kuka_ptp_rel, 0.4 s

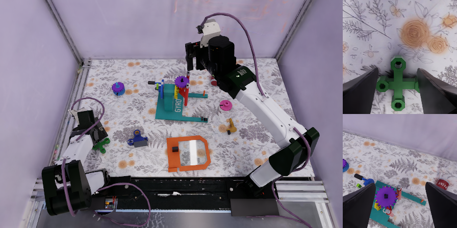R joints 34 89 95 -24 14 4, 410 -66 384, 91 33 -26, 34 -94 0, 75. L joints 7 64 25 -20 -13 -19, 226 388 38, 48 34 -81, 58 -81 0, 56. Camera -194 15 965, 51 2 -86, 1 -100 -1

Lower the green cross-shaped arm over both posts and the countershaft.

R: GRIP(74.5)
L: PTP_REL {A1 -0.01, A2 2.42, A3 -1.22, A4 3.44, A5 -0.46, A6 -0.03}
L: GRIP(55.9)
